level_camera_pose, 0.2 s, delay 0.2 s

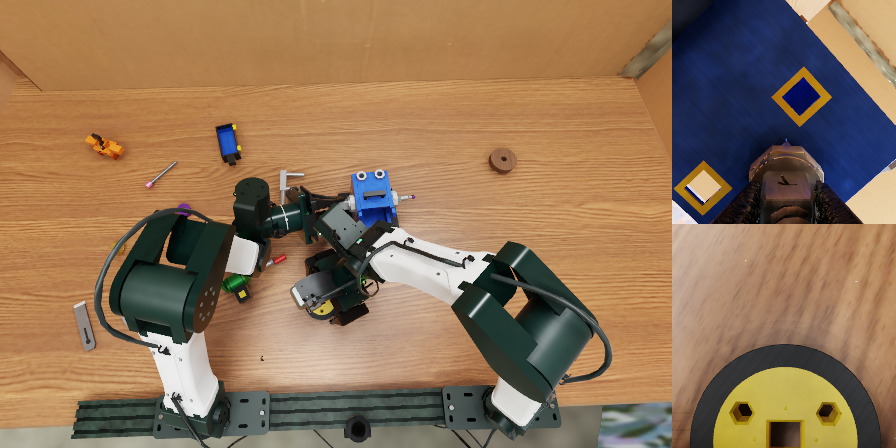R -20 759 138, -44 86 -26, -51 0 86, 89. L 12 696 313, 92 18 34, -12 -69 71, 18. Camera 785, 1 93 37, 100 -1 0
R495690284456586474449500586089 L503674328592518534488431571018

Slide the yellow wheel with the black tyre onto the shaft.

R494692284457587474450501587090 L504674328593518533488431571007
